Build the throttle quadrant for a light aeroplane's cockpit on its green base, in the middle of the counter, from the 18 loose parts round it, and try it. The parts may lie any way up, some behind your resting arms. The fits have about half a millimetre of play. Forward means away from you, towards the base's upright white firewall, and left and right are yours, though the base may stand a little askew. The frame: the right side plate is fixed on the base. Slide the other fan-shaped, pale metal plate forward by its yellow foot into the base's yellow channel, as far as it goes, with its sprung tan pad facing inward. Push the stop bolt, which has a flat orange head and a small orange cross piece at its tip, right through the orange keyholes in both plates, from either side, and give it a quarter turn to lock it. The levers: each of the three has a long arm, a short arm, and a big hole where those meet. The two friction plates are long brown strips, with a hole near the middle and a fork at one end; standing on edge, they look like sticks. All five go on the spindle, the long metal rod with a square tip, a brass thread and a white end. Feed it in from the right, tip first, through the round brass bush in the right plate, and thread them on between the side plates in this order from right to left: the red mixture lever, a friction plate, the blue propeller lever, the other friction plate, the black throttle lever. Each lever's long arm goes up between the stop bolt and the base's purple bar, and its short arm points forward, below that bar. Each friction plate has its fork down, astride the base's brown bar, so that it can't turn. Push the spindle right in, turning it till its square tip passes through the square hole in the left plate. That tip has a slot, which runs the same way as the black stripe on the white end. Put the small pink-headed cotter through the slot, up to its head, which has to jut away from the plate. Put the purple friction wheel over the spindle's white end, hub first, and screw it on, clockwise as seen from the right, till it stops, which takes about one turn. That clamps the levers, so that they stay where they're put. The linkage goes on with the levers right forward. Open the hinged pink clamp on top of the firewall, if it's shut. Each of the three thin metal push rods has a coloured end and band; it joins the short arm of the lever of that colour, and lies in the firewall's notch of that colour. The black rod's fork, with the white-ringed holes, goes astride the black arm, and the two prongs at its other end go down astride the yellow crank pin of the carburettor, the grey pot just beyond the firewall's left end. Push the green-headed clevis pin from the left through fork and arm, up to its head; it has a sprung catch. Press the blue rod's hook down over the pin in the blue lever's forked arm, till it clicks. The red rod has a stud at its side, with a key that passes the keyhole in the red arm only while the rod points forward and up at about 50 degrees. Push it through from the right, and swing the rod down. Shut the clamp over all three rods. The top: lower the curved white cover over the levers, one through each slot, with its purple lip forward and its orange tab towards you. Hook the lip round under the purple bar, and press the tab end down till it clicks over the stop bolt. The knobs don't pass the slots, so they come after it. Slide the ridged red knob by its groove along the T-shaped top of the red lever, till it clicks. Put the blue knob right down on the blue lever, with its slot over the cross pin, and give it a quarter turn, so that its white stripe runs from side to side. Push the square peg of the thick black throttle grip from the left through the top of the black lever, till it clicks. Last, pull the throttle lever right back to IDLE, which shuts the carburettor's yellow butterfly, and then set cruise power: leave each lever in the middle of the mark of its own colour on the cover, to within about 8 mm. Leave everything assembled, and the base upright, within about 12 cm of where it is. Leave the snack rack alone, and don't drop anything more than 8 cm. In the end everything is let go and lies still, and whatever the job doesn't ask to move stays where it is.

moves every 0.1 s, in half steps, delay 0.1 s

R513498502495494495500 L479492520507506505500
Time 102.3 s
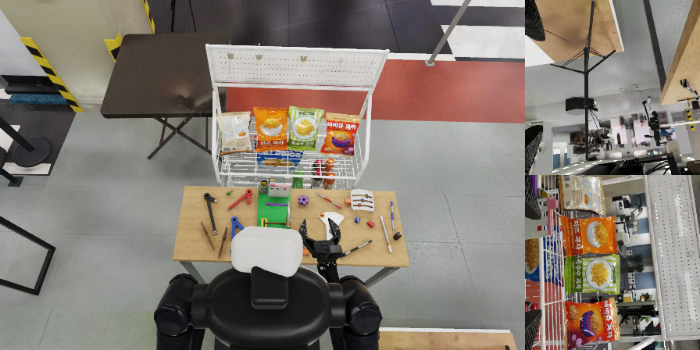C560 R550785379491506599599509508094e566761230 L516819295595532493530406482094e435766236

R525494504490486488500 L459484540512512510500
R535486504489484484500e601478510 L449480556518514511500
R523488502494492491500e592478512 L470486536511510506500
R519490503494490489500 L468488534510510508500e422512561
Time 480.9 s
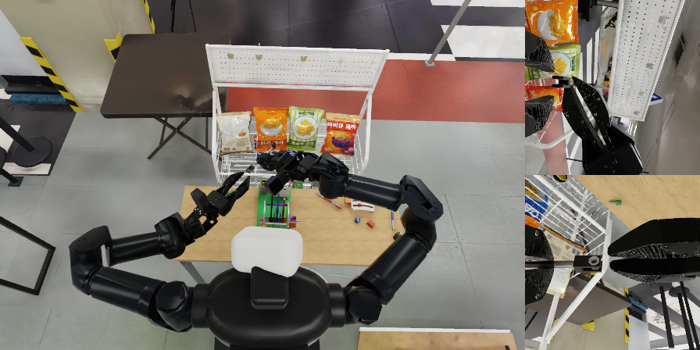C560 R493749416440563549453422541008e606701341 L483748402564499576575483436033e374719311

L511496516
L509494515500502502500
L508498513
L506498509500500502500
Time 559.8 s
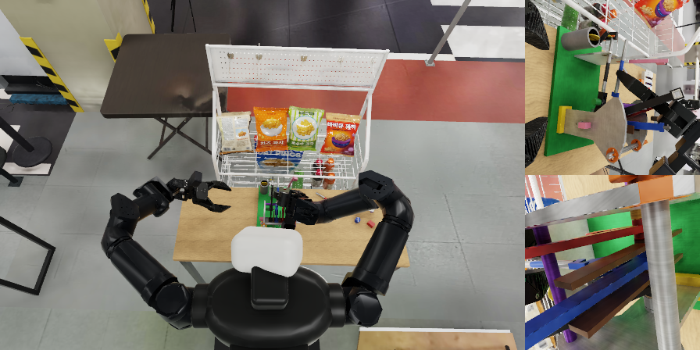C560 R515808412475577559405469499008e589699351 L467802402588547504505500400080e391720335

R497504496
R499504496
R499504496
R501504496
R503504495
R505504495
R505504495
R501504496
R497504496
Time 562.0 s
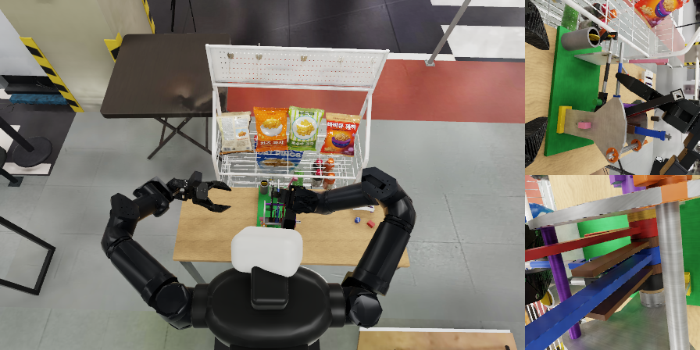C560 R515808410475585547405470504008e589696351 L467802402588547504505500400080e391720335

R497490515480500502493
R497492515480502502493
R499492514482502501493
R498494513480500502493
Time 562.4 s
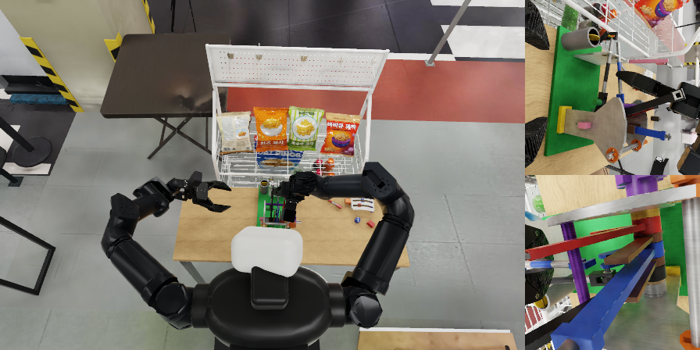C560 R515808411475591533405470509008e586695352 L467802402588547504505500400080e391720335

R500498510480500502493
R501498514480502502493
R502502510480502502493
R501506508482496501493
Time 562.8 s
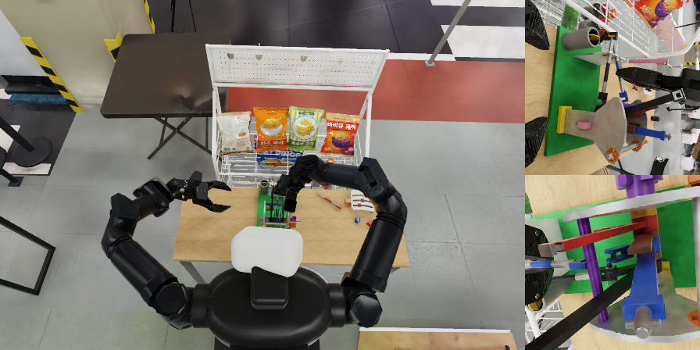C560 R514808411473595517405471514008e582696354 L467802402588547504505500400080e391720335

R503510504484492501493
R502516500486490503493
R502518498489488504492
R502518498488486502492
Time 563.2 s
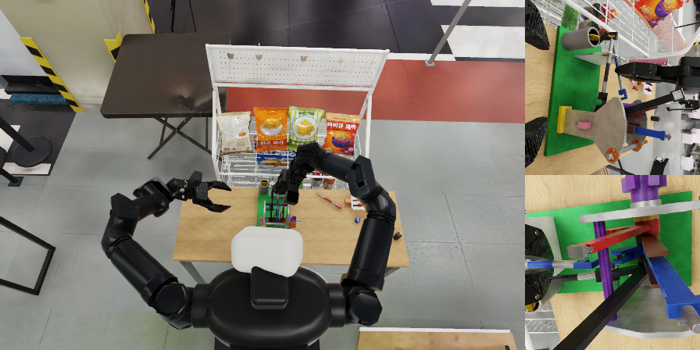C560 R514809412470595504405470510009e574702357 L467802402588547504505500400080e391720335

R502518498488484500492
R502514500494492501492
R502508502
R502502502
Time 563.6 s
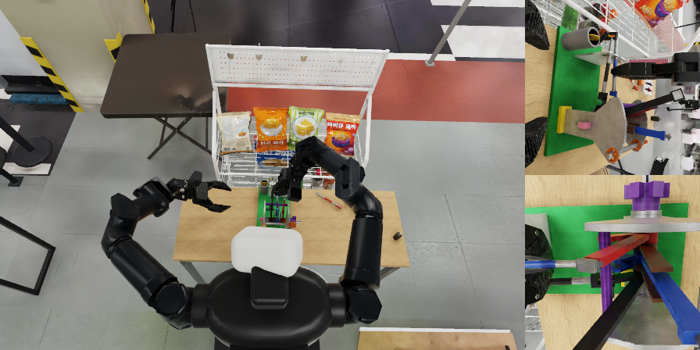C560 R514811412469595497405469505009e568707358 L467802402588547504505500400080e391720335

R504502501
R504502501
R502502502
hold
R502502502
R502502502
R502490500502500502493
R502478498503498504493
R499468496503498506493
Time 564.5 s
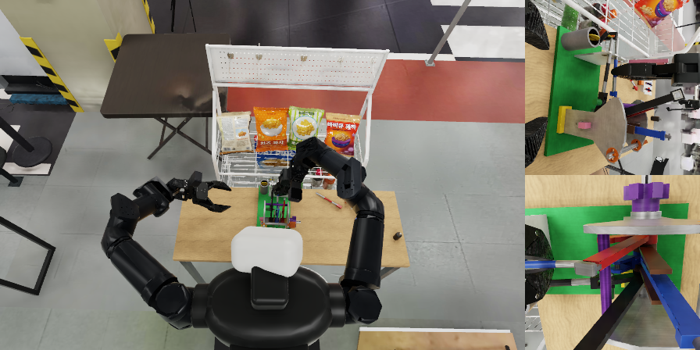C560 R515811411469595497405469505008e570706358 L467802402588547504505500400080e391720335

R495466495505498505493
R496474489
R493482485
R496488489
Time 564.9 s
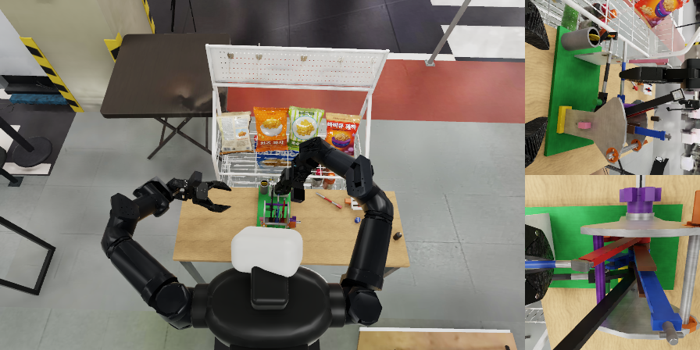C560 R515806409467594499406467503008e575702357 L467802402588547504505500400080e391720335

R498492490e519498494
R498494488e521500494
R495496485
R495496485
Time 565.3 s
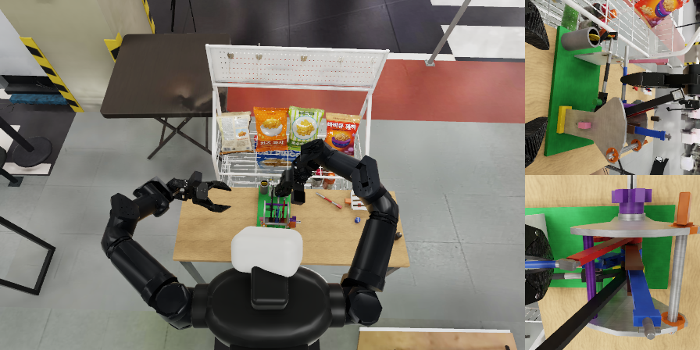C560 R514805406466594499406466503008e578701356 L467802402588547504505500400080e391720335

R499496494
R498496500
R499496504
R499496504
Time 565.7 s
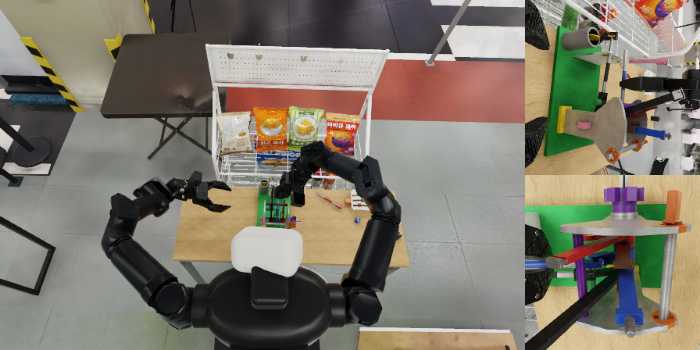C560 R514805405466594499406467503008e579700355 L467802402588547504505500400080e391720335

R501496504
R501496504
R499496504
R499494504
R499494504
R499496504
R498496502
R498496502
R498494502
R501494504
R501496504
R499496504
R499496504
R499496504
R498496502
R498496502
R498496500
R498496500
R498496502
R499496504
R501496504
R499496504
R498496502
R498496502
R498496502
R498496502
R498496502
R499494506499504494493
R499494508498506488493
R498494509501502492493
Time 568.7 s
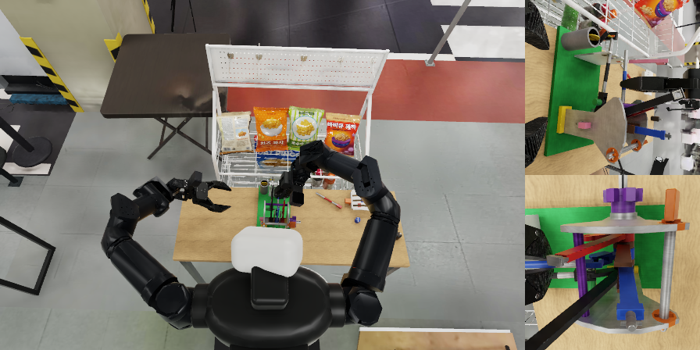C560 R514805405469595498405469505008e579700355 L467802402588547504505500400080e391720335

R501496506
R503498506
R501498504
hold
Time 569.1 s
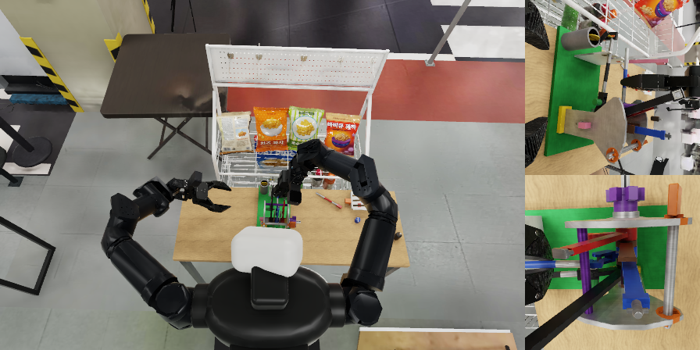C560 R514805406471596499404472505008e577699356 L467802402588547504505500400080e391720335

hold
hold
R502500502501500496493
R504502499501498494493
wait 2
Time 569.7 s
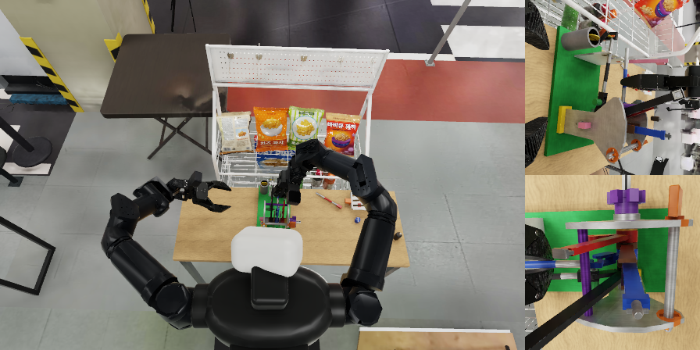C560 R514805406474597499404474504008e576699356 L467802402588547504505500400080e391720335

hold
hold
R500502502
R498504502
R498508500
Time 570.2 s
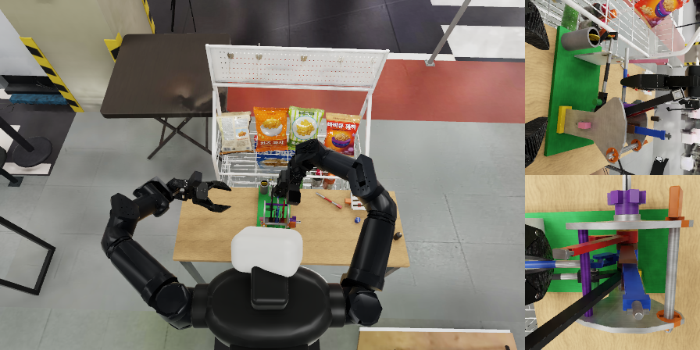C560 R515805406474597499403474504008e576699356 L467802402588547504505500400080e391720335

R500512498
R500512498
R499516496
R500500500
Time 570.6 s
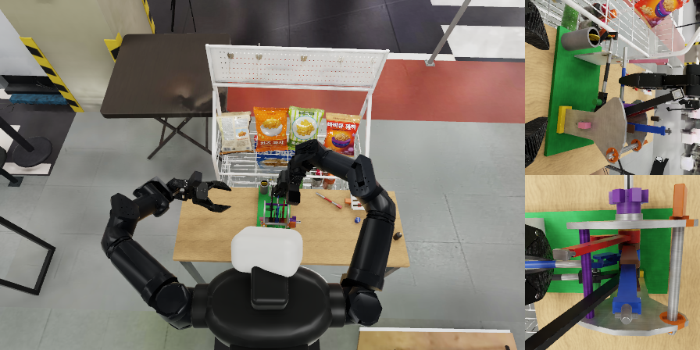C560 R514806406474597499403474504008e575700356 L467802402588547504505500400080e391720335

R500500500
hold
hold
hold
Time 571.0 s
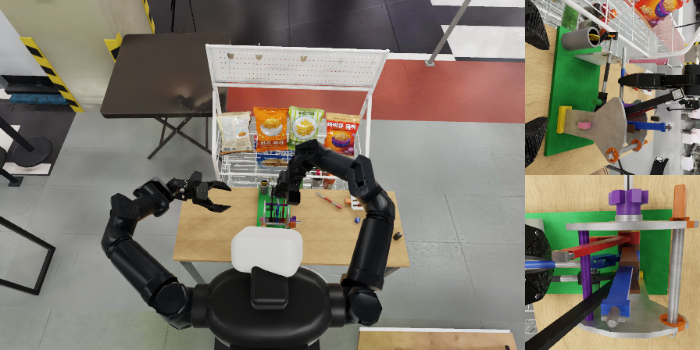C560 R514807406474597499403474504008e575700356 L467802402588547504505500400080e391720335

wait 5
R498500500
R498502500
R498504500
R500506502
R501506504
R500504502
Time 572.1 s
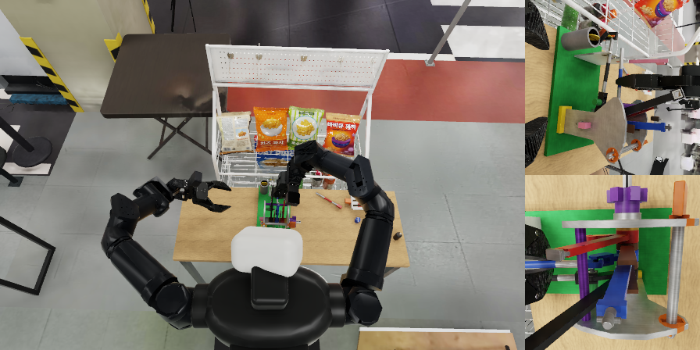C560 R514808406474597499403474504008e575701357 L467802402588547504505500400080e391720335

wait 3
R502500502
R503500504501502504493
R502504502
R502506502
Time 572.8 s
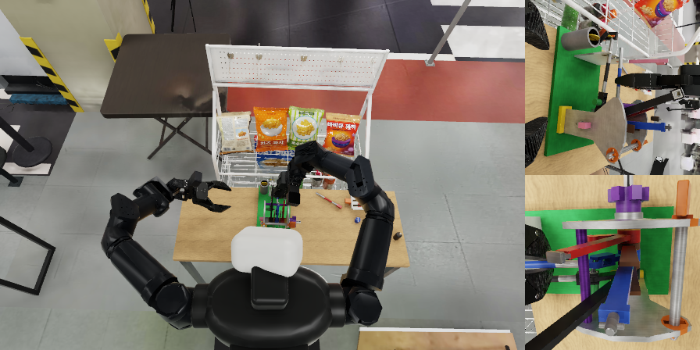C560 R514808407473596499404473505008e575701357 L467802402588547504505500400080e391720335

R500508500
R500506502
R500508500
R500508500
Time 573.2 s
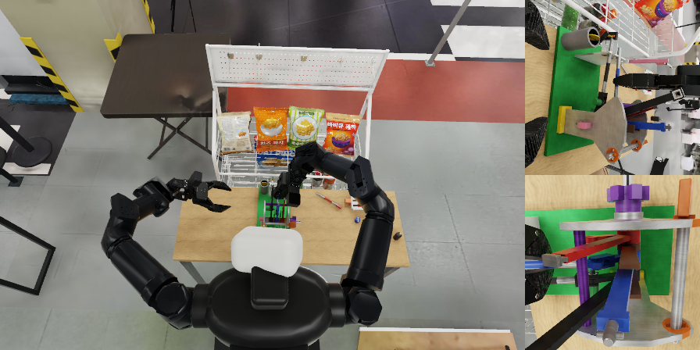C560 R514810406473596499404473505008e575702357 L467802402588547504505500400080e391720335

R500508500
R500508500
R500504502
Re506510499
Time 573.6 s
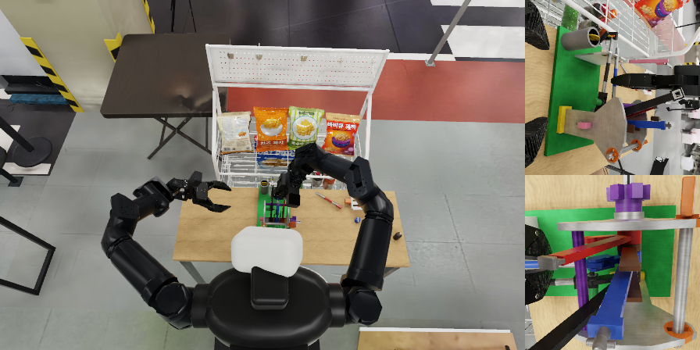C560 R514811407473596499404473505008e575703357 L467802402588547504505500400080e391720335

Re506508499
hold
hold
hold
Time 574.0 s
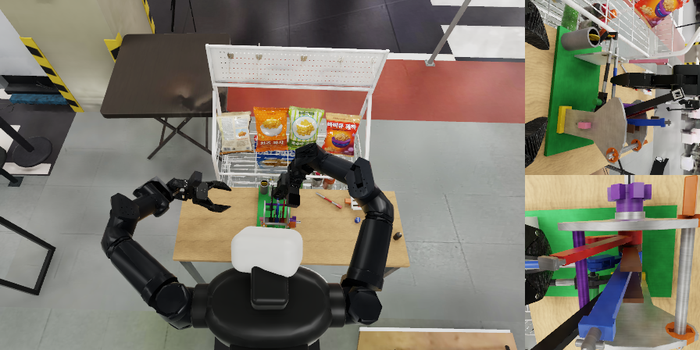C560 R514811407473596500404473505008e575704357 L467802402588547504505500400080e391720335

R502500498500500500514
R502500498500500500510
R500500500500500498508
hold
hold
